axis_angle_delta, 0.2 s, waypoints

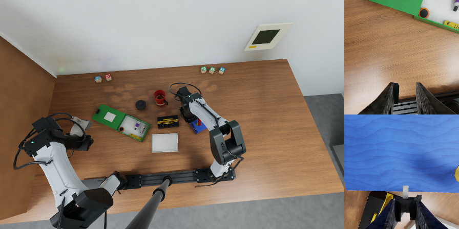R 325 -134 80, 2 0 -100, -91 -42 -2, 24. L 201 361 214, 20 -5 -98, -20 -98 1, 26. Camera 55 -27 896, 34 -2 -94, -8 -100 -1

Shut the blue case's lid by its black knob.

right position: 0.0 0.2 -2.0; rotation: 0.09 0.99 -0.12 1.3; gripper: 2.0
left position: 0.0 0.0 0.0; rotation: 0.28 0.78 0.55 0.1; gripper: 2.6
